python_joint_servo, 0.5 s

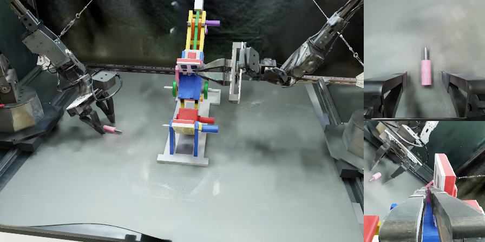R joints -15 4 56 -17 -62 -38, 62 -27 191, -1 100 0, 71 1 71, 0. L joints 24 -11 72 -80 16 116, 42 229 16, -12 -51 -85, -96 27 -2, 49. Camera -745 -87 587, 82 11 -56, 13 -99 0
right.servo_j([-0.259, 0.073, 0.982, -0.302, -1.074, -0.666])
right.gripper.move(0.000)
left.servo_j([0.424, -0.187, 1.255, -1.394, 0.273, 2.021])
left.gripper.move(0.049)

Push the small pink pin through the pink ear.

left.servo_j([0.423, -0.196, 1.287, -1.417, 0.268, 2.021])
left.gripper.move(0.048)
